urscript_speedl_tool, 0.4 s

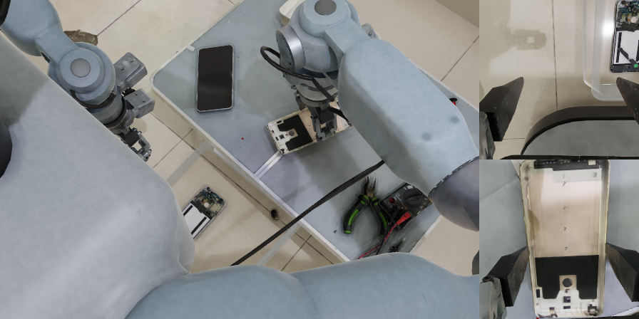R 134 816 395, 8 100 3, 41 0 -91, 71. L -219 904 386, 3 100 4, 73 0 -69, 83. Camera 1126, 0 93 37, 100 0 0

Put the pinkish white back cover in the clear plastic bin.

speedl(in_tool([-0.011, 0.006, -0.002, 0.00, 0.00, -0.02]), a=5) # right
rq_move(108) # right
speedl(in_tool([0.000, 0.000, 0.000, 0.00, 0.00, 0.00]), a=5) # left
rq_move(41) # left
